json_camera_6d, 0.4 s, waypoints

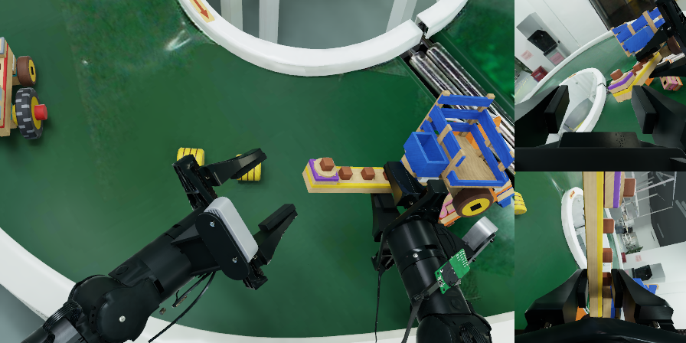R 165 6 879, -21 -77 60, 29 -64 -72, 27. L 19 13 778, 72 -53 44, 49 84 23, 61. Camera 1019, 0 -43 -90
{"right": {"position": [0.165, 0.006, 0.879], "rotation": [-0.935, -0.022, -0.353, 0.286, -0.638, -0.715], "gripper": 0.027}, "left": {"position": [0.019, 0.013, 0.778], "rotation": [0.491, -0.049, -0.870, 0.486, 0.844, 0.227], "gripper": 0.061}}

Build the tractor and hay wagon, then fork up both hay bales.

{"right": {"position": [0.195, -0.016, 0.856], "rotation": [-0.707, -0.346, -0.617, 0.643, -0.677, -0.358], "gripper": 0.000}, "left": {"position": [0.079, -0.010, 0.844], "rotation": [0.680, 0.339, -0.650, 0.304, 0.677, 0.671], "gripper": 0.060}}
